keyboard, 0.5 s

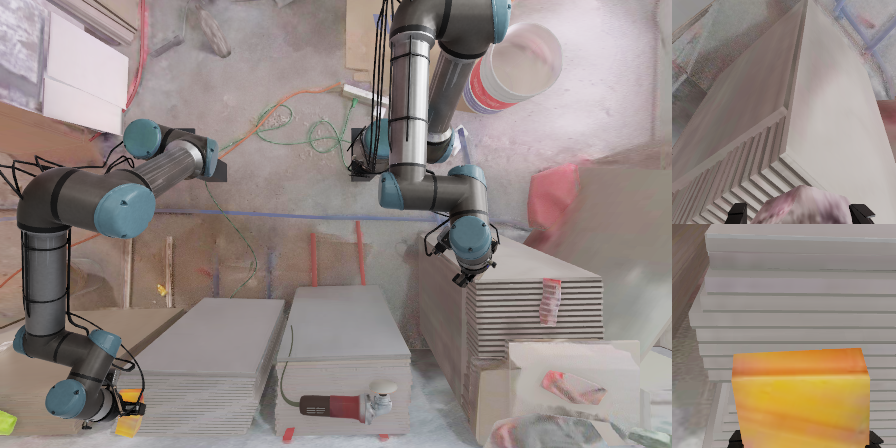R -565 1151 -539, 4 86 -50, 100 -4 0, 62. L 384 1022 -121, 38 87 -31, 64 -1 77, 59. Camera 1183, 2 100 0, 100 -2 0

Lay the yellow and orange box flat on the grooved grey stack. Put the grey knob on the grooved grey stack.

L> a40 r16 s66 e8 j1 x40
